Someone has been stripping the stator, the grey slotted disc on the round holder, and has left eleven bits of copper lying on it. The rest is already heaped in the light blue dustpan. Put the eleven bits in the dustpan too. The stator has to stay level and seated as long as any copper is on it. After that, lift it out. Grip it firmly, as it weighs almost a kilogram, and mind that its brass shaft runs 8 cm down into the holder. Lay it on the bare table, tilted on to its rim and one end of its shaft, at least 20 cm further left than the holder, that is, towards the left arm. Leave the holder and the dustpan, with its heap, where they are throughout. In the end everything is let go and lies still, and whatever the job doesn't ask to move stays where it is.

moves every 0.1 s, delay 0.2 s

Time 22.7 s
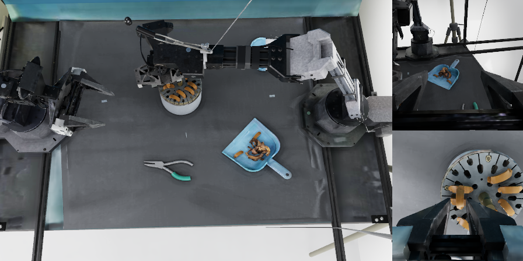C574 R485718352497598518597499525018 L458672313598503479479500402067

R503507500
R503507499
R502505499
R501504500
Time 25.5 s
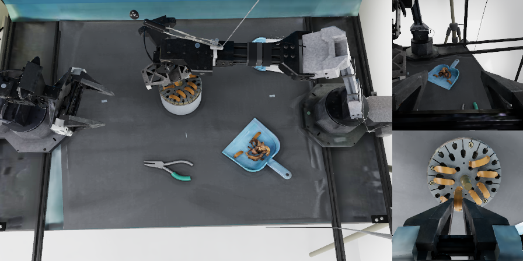C574 R495708346501599516592493539009 L458672313598503479479500402067

R559510446494462497492
R558516448494461497492
R556525451494461498492
R556531452494462498492
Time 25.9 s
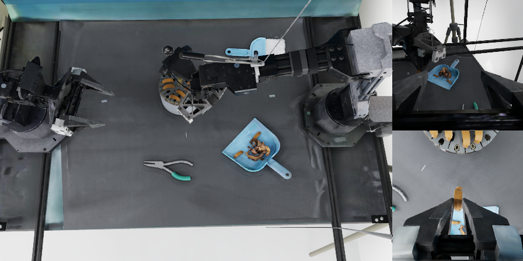C574 R519710326500600509560492580009 L458672313598503479479500402067

R551540455494465499492
R547547458494468499492
R533553471496477499492
R521555481497484499492
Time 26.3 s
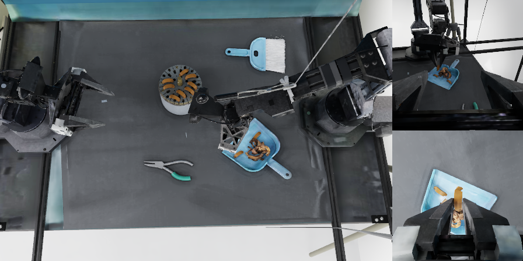C574 R536721313500600504523496597009 L458672313598503479479500402067

R511547492498493499492
R506539496
R505524498
R505514498
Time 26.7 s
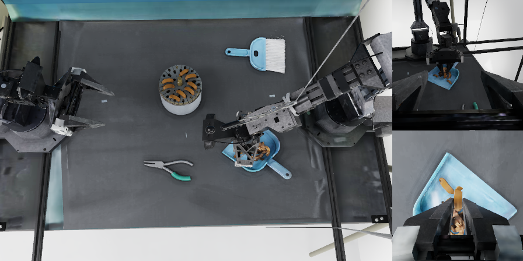C574 R542736307499600501504499600009 L458672313598503479479500402067

R505507498
R505507499
R505506498
R505506498
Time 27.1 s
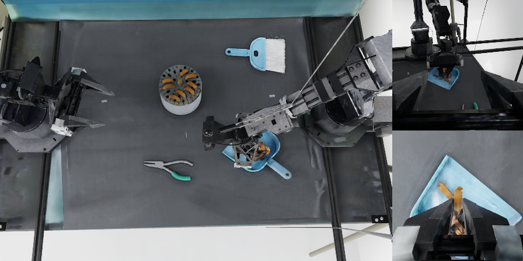C574 R542739307499600500505500600009 L458672313598503479479500402067

R504504498
R503503499
R501502500
hold
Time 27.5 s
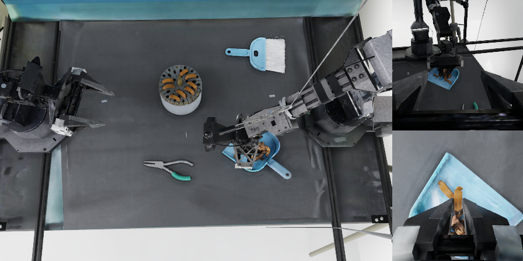C574 R544741307500600500504500600009 L458672313598503479479500402067

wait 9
R499500500500500500514
R500500500500500500510
R500500499500500500508
hold
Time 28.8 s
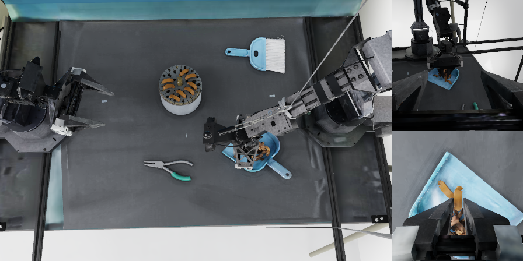C574 R544741307500600500504500600018 L458672313598503479479500402067

hold
hold
R500488500
R500476500
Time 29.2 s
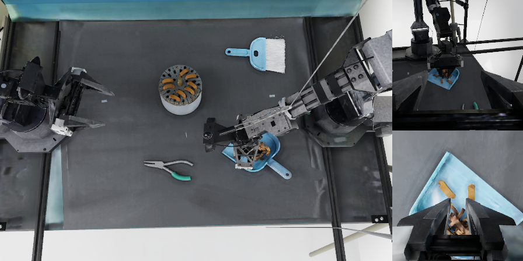C574 R544741307500600500504500600018 L458672313598503479479500402067

R492453505500499501500
R483435509499497503500
R468434524499496503522
R455440537499496504522
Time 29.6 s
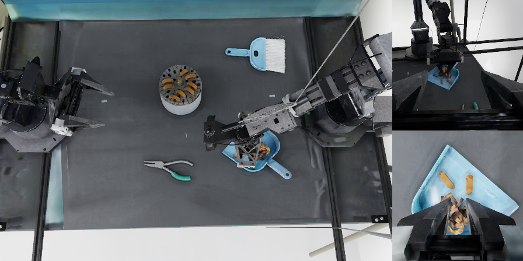C574 R543730307503600501501499600018 L458672313598503479479500402067

R445451547500496503514
R442461551500495503500
R440470553500494502500
R439474554500494502500
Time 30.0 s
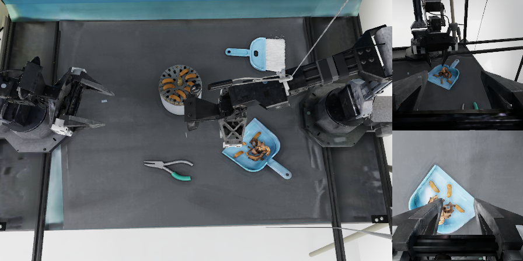C574 R527713320500600500493500600038 L458672313598503479479500402067

R438482555500495503500
R437488555500495503500
R443495552500496503500
R449498547500497503500
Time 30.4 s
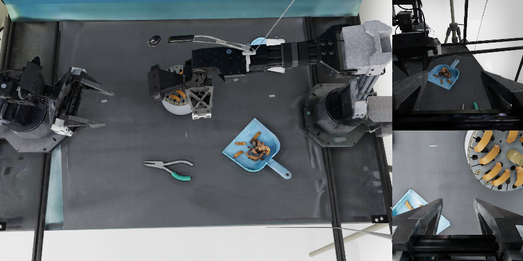C574 R505709337500600500484499599038 L458672313598503479479500402067

R462500535
R472502526
R484497515
R492492508
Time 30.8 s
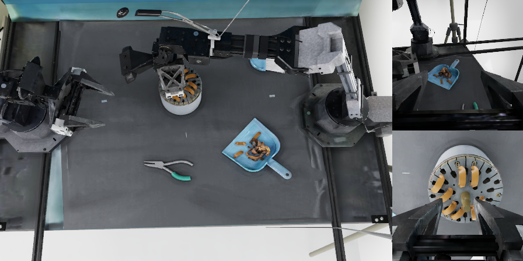C574 R491713350500600500481500598038 L458672313598503479479500402067

R496488505
R498489504
R498490504
R498489503
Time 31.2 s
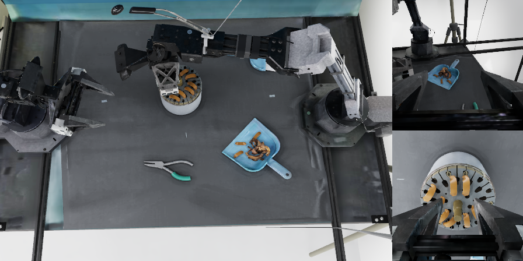C574 R489713351500600500481500598038 L458672313598503479479500402067

R498489504
R499492503
R500492503
R500494501
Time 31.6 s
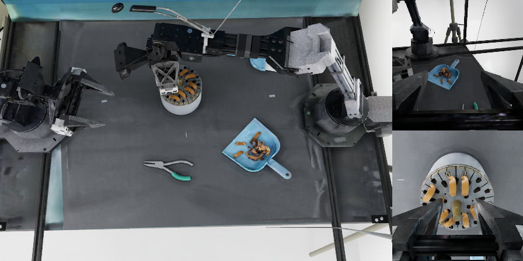C574 R489712351498600500481499598038 L458672313598503479479500402067

R499495500
R500495499
R500495500
R500498499
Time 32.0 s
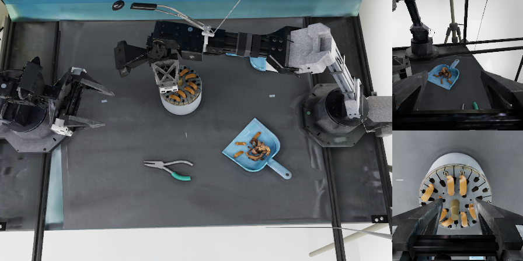C574 R489712352498600500482499598038 L458672313598503479479500402067

hold
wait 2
R500510499
R500519498
R501528497499500499500
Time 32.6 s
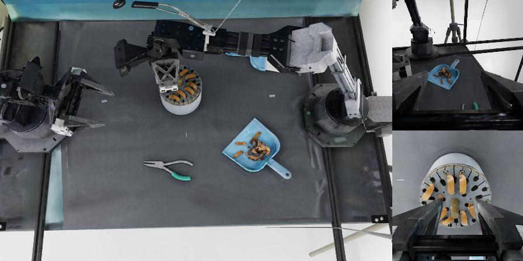C574 R489711352497600500482499598038 L458672313598503479479500402067

R502530498
R502528498
R502526499
R503519499
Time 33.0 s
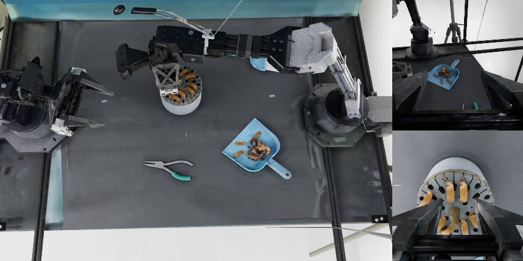C574 R488717352495600500482499598038 L458672313598503479479500402067

R503516499499500497500
R503514499499500497500
R503514498499500497500
R503513498500500497500
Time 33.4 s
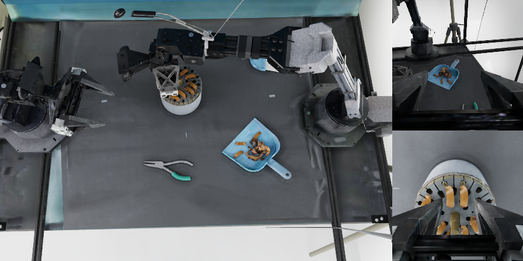C574 R488719351495600500482499598038 L458672313598503479479500402067

R503513499500500497500
R502512499
R502508499
R502505499
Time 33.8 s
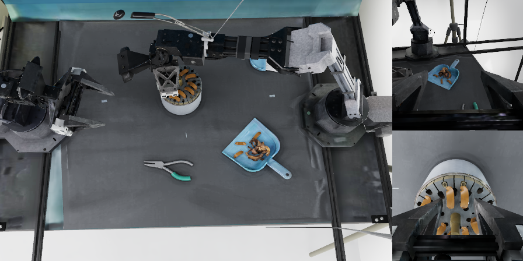C574 R488721351496600500482500598038 L458672313598503479479500402067

hold
hold
hold
hold
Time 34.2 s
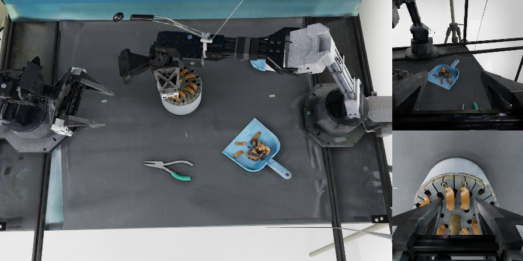C574 R489722351497600500482500598038 L458672313598503479479500402067

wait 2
R500501499500500500462
R500501499500500500462
R500500500500500500474
R500500500500500500481
R500499500500500500481
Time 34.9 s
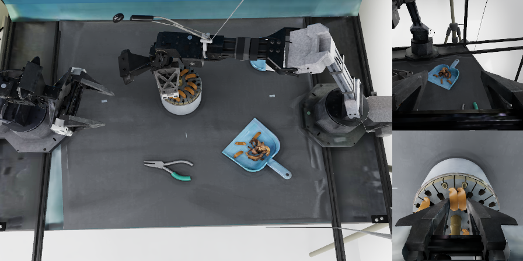C574 R489722351497600500482500598020 L458672313598503479479500402067

R500500500500500500481
R500488500
R500476500
R505455494
R509438489
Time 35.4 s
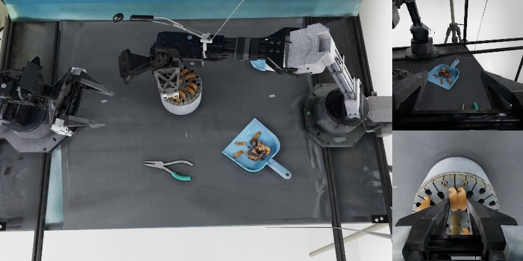C574 R490721351499600499481500598020 L458672313598503479479500402067

R527446471501500503490
R543463455501501504490
R555484445
R558495442500499501490
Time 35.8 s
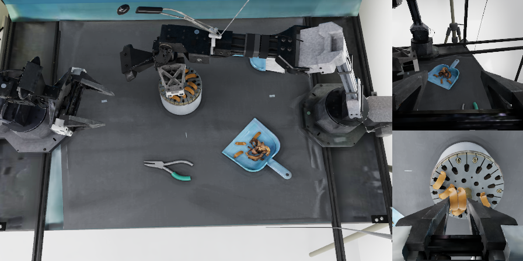C574 R498708344500600500483500599020 L458672313598503479479500402067

R558504446
R558510448501500501490
R556519449
R555525449501500500490
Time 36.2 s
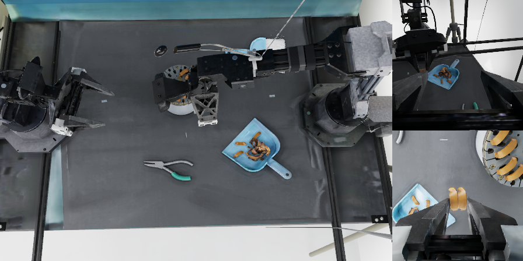C574 R519710324500600500483500599020 L458672313598503479479500402067

R551535453
R548542456
R534550470
R522554481
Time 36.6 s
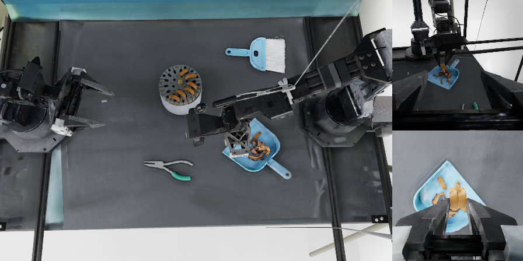C574 R538722307501600501484499599020 L458672313598503479479500402067

R510547493
R505539499
R503524501
R502513501
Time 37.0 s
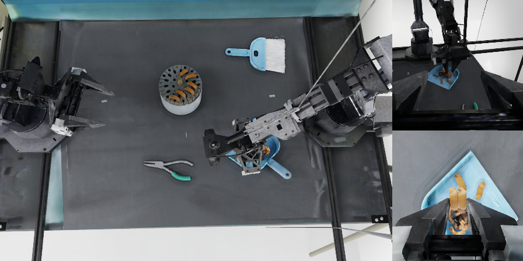C574 R543737302499600500483500599020 L458672313598503479479500402067

R502506501
R502504501
R502504501
R502504501
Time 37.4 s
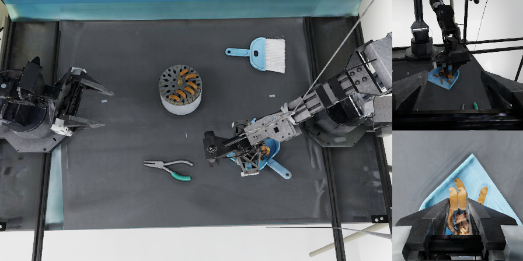C574 R543739302499600500483500599020 L458672313598503479479500402067

R502503501
R501502500
hold
hold
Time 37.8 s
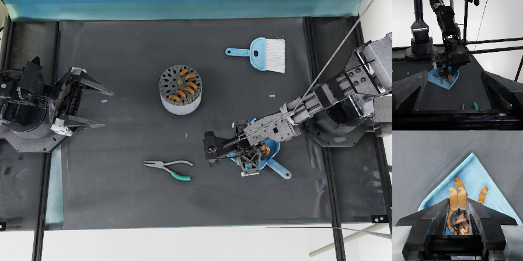C574 R544740302500600501483499599020 L458672313598503479479500402067

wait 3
R500500500500501499514
R500500500500501499510
R499499500500501500508
hold
R498499500
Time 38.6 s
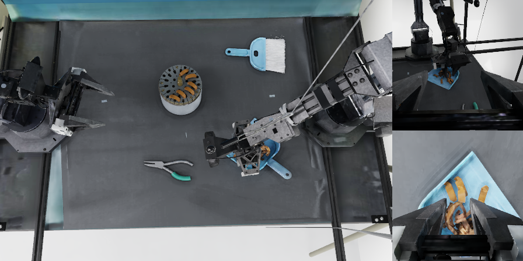C574 R544740302501600501484499599028 L458672313598503479479500402067

R498499500
R498487500
R499475500
R494452506500505502500
R488435512501511505500
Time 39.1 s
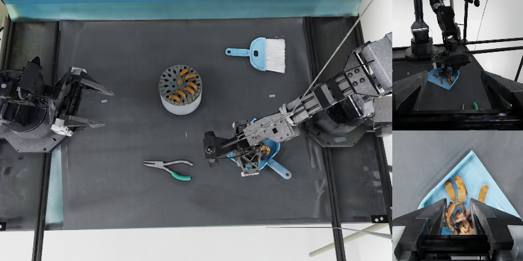C574 R545739302501600501484499599028 L458672313598503479479500402067

R475434530502519507511
R466439543503524509511
R457453556502529510508
R452463562502531511500
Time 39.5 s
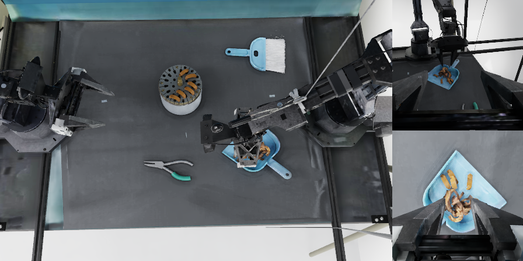C574 R537718309496600503504497600037 L458672313598503479479500402067

R449477565501530512500
R449488566501529511500
R452496561501524509500
R455500556501519508500
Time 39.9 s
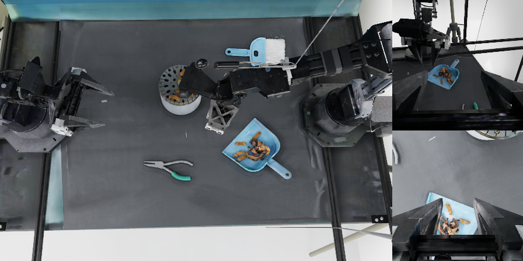C574 R519709330486599507541499591038 L458672313598503479479500402067

R466504542501511506500
R475504531500506504500
R486501517500503503500
R492498508
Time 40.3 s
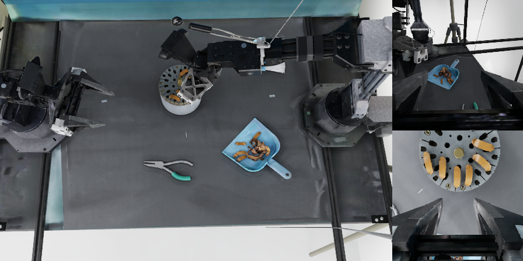C574 R507710345481598510556502583038 L458672313598503479479500402067

R495496503
R496496502
R498497502
R498497502
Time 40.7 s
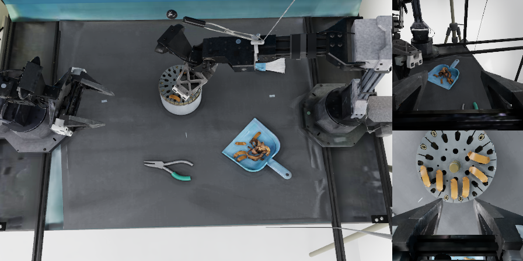C574 R505711347480598510558503582038 L458672313598503479479500402067

R498497501
R498496501
R499498501
hold
hold
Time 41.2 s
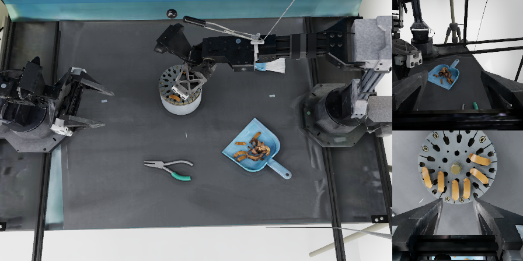C574 R504711347480597510557503582038 L458672313598503479479500402067

hold
R501509501
R502517502501501500500
R503526501
R505532499
R505530499500501497500
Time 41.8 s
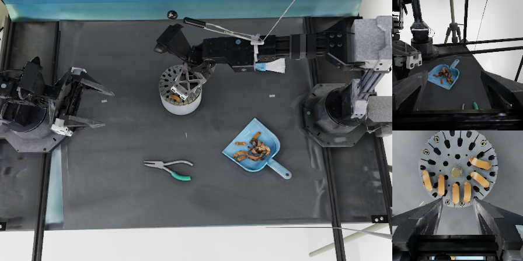C574 R503713348478597512557503582038 L458672313598503479479500402067

R505525498500501497500
R505517499
R504512498
R504508498
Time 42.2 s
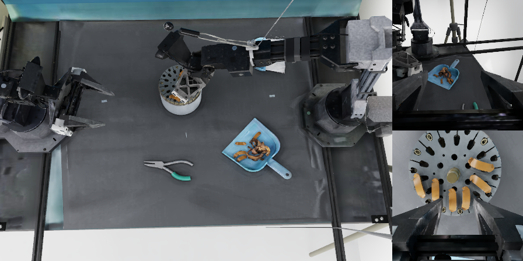C574 R504720348478597512557502582038 L458672313598503479479500402067

R505508498
R505507498
R505508498
R503505498
